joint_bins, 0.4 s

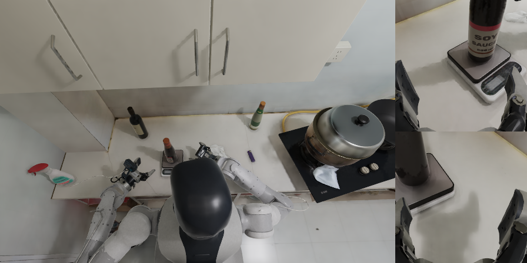R joints -72 -46 49 -126 -49 -3 32, 406 16 115, 56 80 -23, 83 -55 10, 103. L joints 152 -46 -127 -132 41 -32 1, 324 275 145, 76 -63 -15, -64 -77 0, 103. Camera -102 -12 1220, 50 0 -86, -3 -100 -2

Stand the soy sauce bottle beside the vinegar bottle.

152 97 112 154 155 94 139 210 128 128 128 128 128 128 128 210
